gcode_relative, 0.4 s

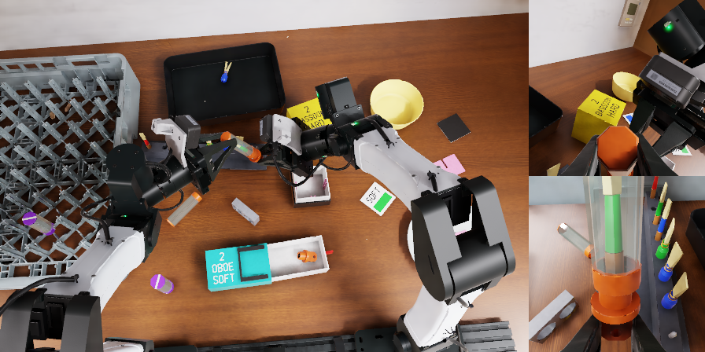R 364 -6 131, 8 85 -53, 100 -8 2, 19. L 363 60 213, 54 -83 -12, -77 -55 33, 21. Camera 21 11 915, 36 -2 -93, -8 -100 -1

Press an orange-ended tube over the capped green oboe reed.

T1 G91 G1 X-0.1 Y0.1 Z0.1 A0.0 B0.0 C0.0 S15.0
T2 G91 G1 X0.1 Y0.6 Z-0.2 A0.0 B0.0 C0.0 S0.0
